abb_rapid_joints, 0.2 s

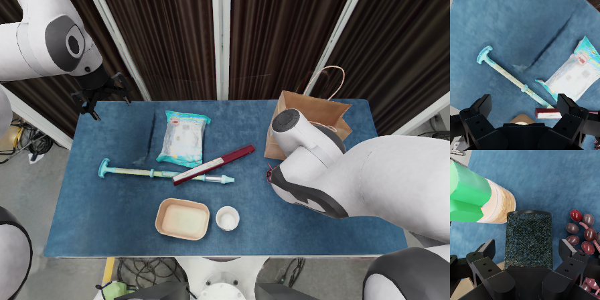R joints -2 11 5 -140 -42 134 153, 439 -307 89, -11 -48 -87, -35 84 -42, 85. L joints 15 15 -9 -103 -1 106 -75, 573 315 258, -19 -7 -98, 60 -80 -5, 85. Camera 175 -19 872, 41 1 -91, 2 -100 -1
T_ROB_R: MoveAbsJ [-1.8,10.8,4.5,-140.1,-42.2,133.7,153.4], vmax, fine, tool0;
T_ROB_R: g_MoveTo 84.8;
T_ROB_L: MoveAbsJ [15.5,15.1,-8.6,-102.7,-0.8,106.4,-74.7], vmax, fine, tool0;
T_ROB_L: g_MoveTo 85.0;

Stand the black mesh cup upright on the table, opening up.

T_ROB_R: MoveAbsJ [-2.2,15.2,3.2,-138.5,-45.0,137.7,155.2], vmax, fine, tool0;
